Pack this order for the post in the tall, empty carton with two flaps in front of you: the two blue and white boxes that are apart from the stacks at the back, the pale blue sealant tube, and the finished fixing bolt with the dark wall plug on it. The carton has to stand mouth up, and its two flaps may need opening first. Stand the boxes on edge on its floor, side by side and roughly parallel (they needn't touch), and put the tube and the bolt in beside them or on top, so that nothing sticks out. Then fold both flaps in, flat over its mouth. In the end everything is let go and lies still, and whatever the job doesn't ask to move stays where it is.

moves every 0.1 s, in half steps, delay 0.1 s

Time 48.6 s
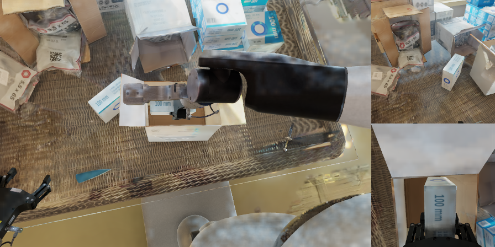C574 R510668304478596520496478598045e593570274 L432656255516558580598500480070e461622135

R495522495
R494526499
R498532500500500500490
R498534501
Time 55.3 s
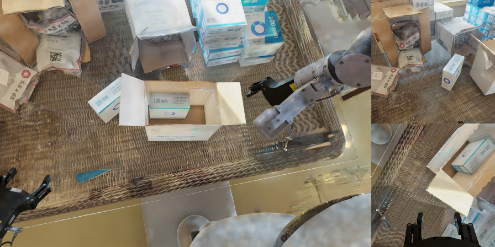C574 R561641298475597503432480570054e649576262 L432656255516558580598500480070e461622135

hold
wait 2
R505506503e506506499
R523522514502498499500e515516497
R548546522505494495500e528528494
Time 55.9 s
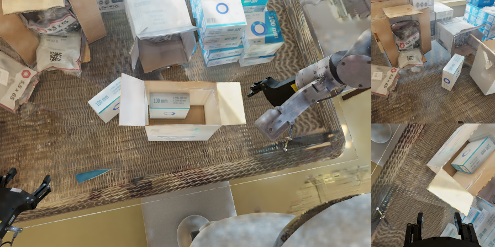C574 R562642299475597504431479569054e651578262 L432656255516558580598500480070e461622135

R572572526504492491500e539542491
R587592521502490490500e546554486
R600608512501488488500e552562480
R608618497501484486500e554568472
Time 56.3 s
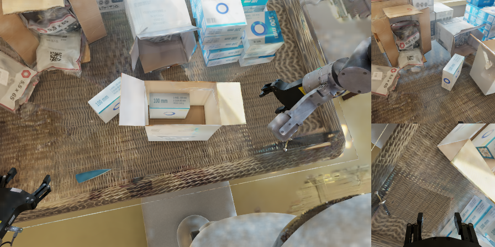C574 R580659305483598508424482562054e659587259 L432656255516558580598500480070e461622135

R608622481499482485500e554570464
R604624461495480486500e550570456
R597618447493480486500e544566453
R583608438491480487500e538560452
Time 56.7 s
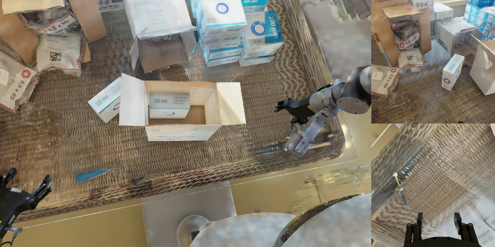C574 R602683300494600507413491549054e668600251 L432656255516558580598500480070e461622135

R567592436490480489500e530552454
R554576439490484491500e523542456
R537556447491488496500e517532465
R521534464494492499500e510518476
